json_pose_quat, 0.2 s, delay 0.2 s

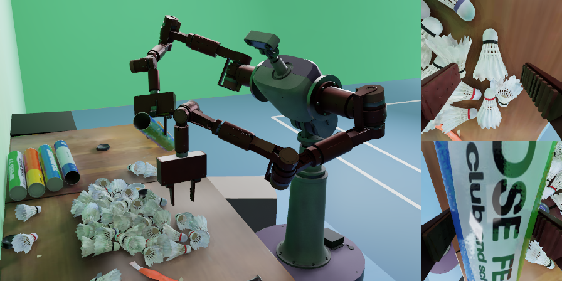R 623 -239 220, 25 49 -83, 76 -63 -14, 65. L 711 96 99, 1 0 -100, -99 16 -1, 64. Base. Camera 1463 1356 845, -53 -77 -34, -82 57 0
{"right": {"position": [0.623, -0.239, 0.220], "rotation": [0.181, -0.875, -0.390, -0.224], "gripper": 0.065}, "left": {"position": [0.711, 0.096, 0.099], "rotation": [0.001, -0.650, 0.760, -0.003], "gripper": 0.064}, "base": [0.000, 0.000, 0.000]}

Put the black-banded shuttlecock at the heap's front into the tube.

{"right": {"position": [0.625, -0.241, 0.220], "rotation": [0.181, -0.875, -0.388, -0.224], "gripper": 0.059}, "left": {"position": [0.711, 0.094, 0.092], "rotation": [-0.002, -0.652, 0.758, -0.002]}}
